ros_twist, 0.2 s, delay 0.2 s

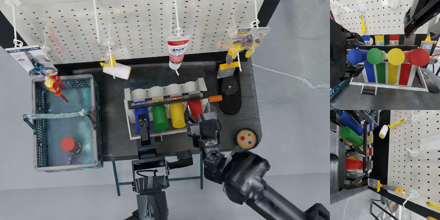R 586 -105 265, 85 10 -51, 12 -99 1, 52. L 563 63 202, 91 10 -40, -39 -5 -92, 64. Camera 280 4 1603, 22 -1 -97, -4 -100 0

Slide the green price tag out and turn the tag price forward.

right_twist: {linear: {x: 0.000, y: 0.000, z: 0.000}, angular: {x: 0.00, y: 0.00, z: 0.00}}
right_gripper: {position: 0.052}
left_twist: {linear: {x: -0.124, y: -0.008, z: 0.058}, angular: {x: -0.08, y: 0.01, z: -0.02}}
left_gripper: {position: 0.064}
